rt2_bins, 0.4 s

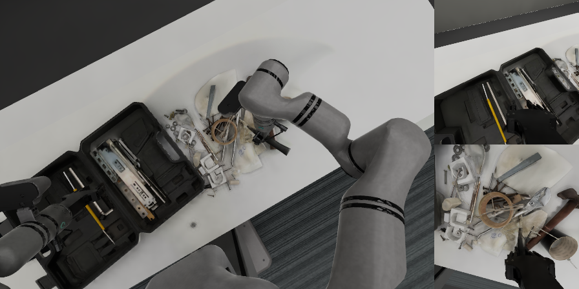R 235 -369 56, -26 -11 -96, 39 -92 0, 22. L 340 144 131, 27 -9 -96, -33 -94 0, 37. Camera 246 -192 706, 6 -5 -100, -49 -87 1

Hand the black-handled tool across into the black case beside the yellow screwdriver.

0 129 128 151 109 173 126 255 130 121 130 129 129 120 101
